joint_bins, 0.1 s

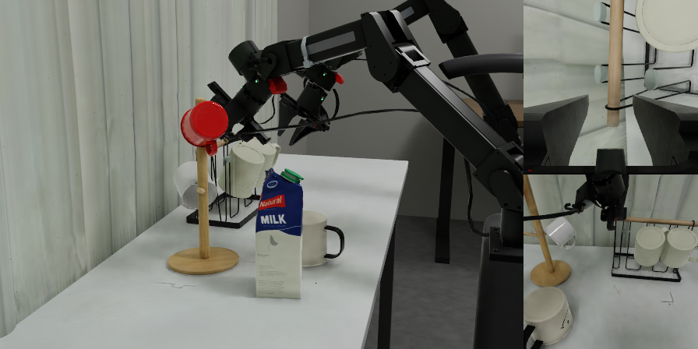R joints 0 121 90 -29 -7 120, 521 -233 163, 51 12 -85, 78 -49 39, 45. L joints -24 142 126 -29 -4 -105, 601 3 205, 67 -27 -70, -72 1 -69, 43. Camera 75 1302 465, 31 -92 -24, -95 -32 0

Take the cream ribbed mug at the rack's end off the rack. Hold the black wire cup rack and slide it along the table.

128 135 132 131 128 127 137 128 136 138 126 128 128 129
